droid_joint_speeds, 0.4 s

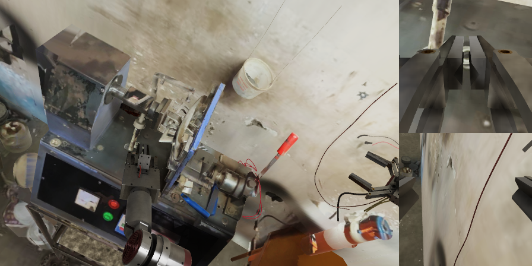R joints 14 -80 -70 -124 31 -15 -18, 250 -475 133, 92 0 -38, 14 -94 32, 82. L joints 31 95 -22 -30 -36 16 -24, 663 15 22, 62 -56 -55, -67 -74 0, 5. Camera 421 314 745, 22 -54 -81, -61 -72 31

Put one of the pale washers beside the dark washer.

[0.00, 0.00, 0.00, 0.00, 0.00, 0.00, 0.00, 0.01, 0.19, -0.49, 0.00, -0.75, -0.05, -0.06, 0.22, 0.99]
